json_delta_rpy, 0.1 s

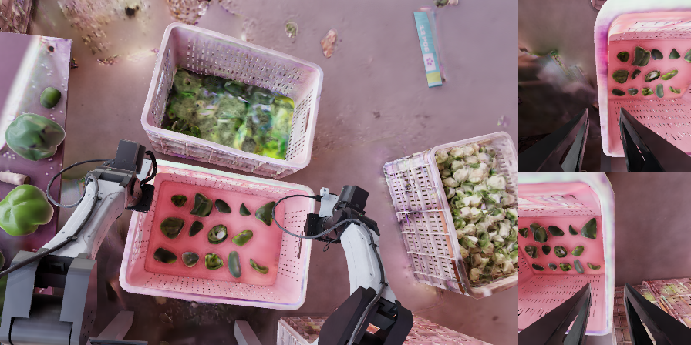R 355 -307 -33, -2 0 -100, -2 -100 0, 45. L 365 187 -34, -3 -1 -100, -1 -100 1, 44. Camera 302 32 850, 21 -17 -96, 13 -97 20

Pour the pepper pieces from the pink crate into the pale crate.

{"right": {"grip": 0.45}, "left": {"position": {"x": 0.4, "y": 0.0, "z": 0.2}}}
